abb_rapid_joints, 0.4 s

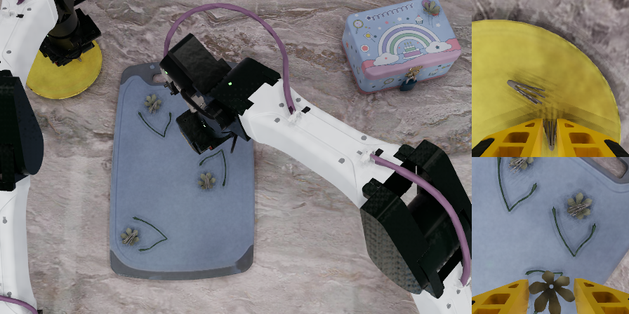R joints 46 124 104 -49 2 8, 352 54 92, 26 23 -94, 61 -79 -2, 33. L joints -2 147 129 -61 -8 -39, 539 313 16, 19 15 -97, 62 -79 0, 10. Camera -1 -10 871, 36 2 -93, 1 -100 -2
T_ROB_R: MoveAbsJ [45.9,124.0,104.0,-49.4,1.6,8.3], vmax, fine, tool0;
T_ROB_R: g_MoveTo 32.9;
T_ROB_L: MoveAbsJ [-1.6,146.6,129.0,-60.8,-8.4,-39.1], vmax, fine, tool0;
T_ROB_L: g_MoveTo 9.9;

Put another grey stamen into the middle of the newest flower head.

T_ROB_R: MoveAbsJ [51.6,128.9,111.8,-49.2,4.3,10.1], vmax, fine, tool0;
T_ROB_R: g_MoveTo 28.2;
T_ROB_L: MoveAbsJ [-1.8,147.3,130.2,-62.0,-8.4,-39.3], vmax, fine, tool0;
T_ROB_L: g_MoveTo 6.0;
